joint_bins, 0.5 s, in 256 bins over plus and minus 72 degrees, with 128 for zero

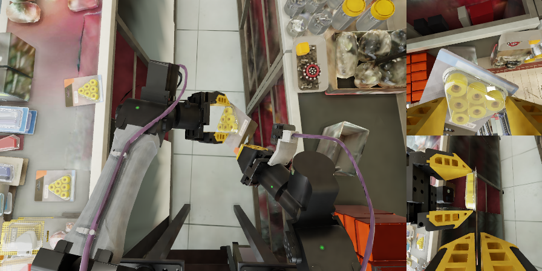R joints 6 73 48 -18 -24 28, 343 -75 179, 62 48 -63, 3 -81 -59, 2. L joints -10 118 93 -47 52 -103, 415 -28 149, 5 -81 -58, 99 -4 13, 60. Camera 306 -2 697, 13 4 -99, 1 -100 -4

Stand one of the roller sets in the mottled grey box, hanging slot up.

128 128 128 127 130 128 0 129 128 130 124 129 130 228
